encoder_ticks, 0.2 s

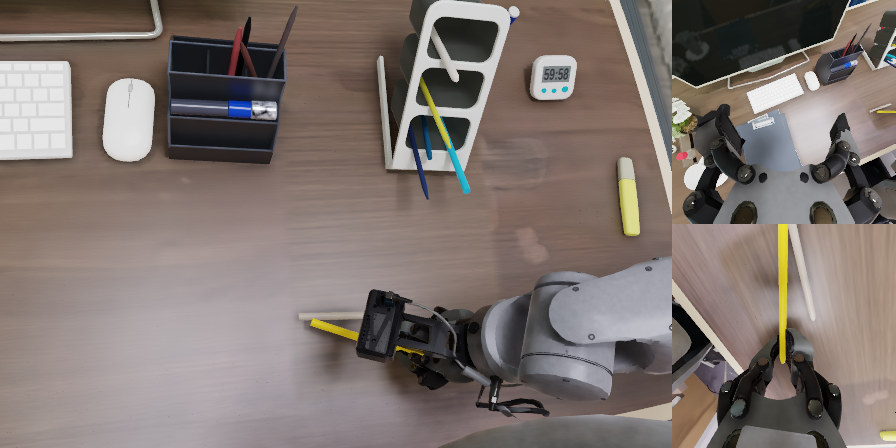R joints -9 -45 -34 -124 -26 23 41, 213 -79 42, 8 32 -94, 92 -38 -5, 7. L joints 101 -53 -145 -121 12 -32 -80, 357 450 368, 77 -29 -57, -37 -93 -3, 121. Camera 155 185 802, 27 -24 -93, -12 -97 22
1942,1536,1661,642,1754,2306,2513,7,3195,1448,398,672,2184,1687,1136,121

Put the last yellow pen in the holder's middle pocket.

1957,1592,1720,614,1815,2291,2535,0,3195,1448,398,672,2184,1687,1136,121
